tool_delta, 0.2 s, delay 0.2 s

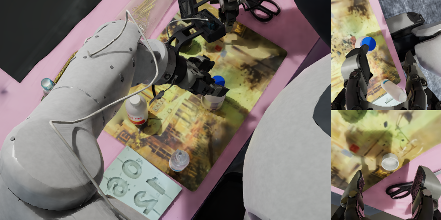R 150 937 569, 0 100 0, -17 0 99, 81. L 101 790 325, 71 70 8, 49 -40 -78, 54. Camera 988, 0 95 32, 100 0 0

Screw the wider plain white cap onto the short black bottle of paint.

R499501505500500500471 L501499500500500500501
